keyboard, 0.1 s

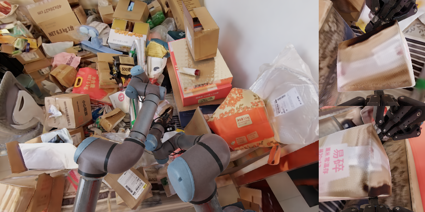R 38 900 543, 34 44 83, 42 -86 28, 0. L -38 895 641, 34 94 -9, -83 25 -50, 0. Camera 1095, -2 82 57, 100 2 0

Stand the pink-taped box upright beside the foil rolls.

R> a1 f1 w5 x1 L> a2 f1 w4 i1 x1
